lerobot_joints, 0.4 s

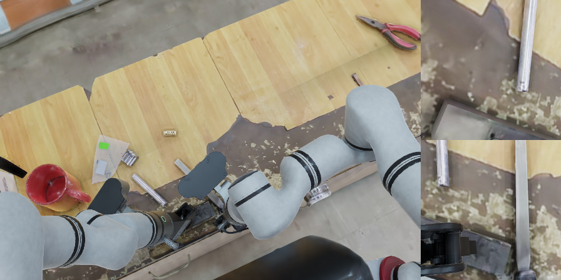R joints 63 108 -137 -106 -126 -98 257, 220 -42 17, 9 3 -99, 34 -94 0, 34. L joints 76 76 26 109 42 -2 -255, 238 45 30, 0 -35 -94, 44 -84 32, 0. Camera 135 44 911, 27 -13 -95, -43 -90 0
{"right_j1.pos": 62.5, "right_j2.pos": 107.5, "right_j3.pos": -137.4, "right_j4.pos": -106.1, "right_j5.pos": -126.4, "right_j6.pos": -97.6, "right_j7.pos": 256.7, "right_grip.pos": 53, "left_j1.pos": 76.2, "left_j2.pos": 75.8, "left_j3.pos": 26.2, "left_j4.pos": 109.4, "left_j5.pos": 41.9, "left_j6.pos": -2.1, "left_j7.pos": -254.5, "left_grip.pos": 0}

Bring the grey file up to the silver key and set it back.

{"right_j1.pos": 63.2, "right_j2.pos": 106.8, "right_j3.pos": -136.2, "right_j4.pos": -107.3, "right_j5.pos": -125.0, "right_j6.pos": -98.6, "right_j7.pos": 256.3, "right_grip.pos": 1, "left_j1.pos": 76.2, "left_j2.pos": 75.8, "left_j3.pos": 26.2, "left_j4.pos": 109.4, "left_j5.pos": 41.9, "left_j6.pos": -2.1, "left_j7.pos": -254.5, "left_grip.pos": 0}
